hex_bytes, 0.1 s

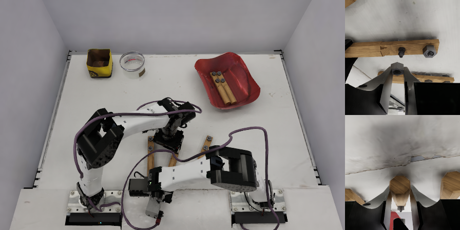R -14 961 260, 8 96 25, -96 1 28, 27. L 16 914 354, -4 100 -4, 40 5 91, 19. Camera 978, 0 87 49, 100 0 0

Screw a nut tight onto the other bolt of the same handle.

800800800800800800FFF7F77FC825800800800FFF
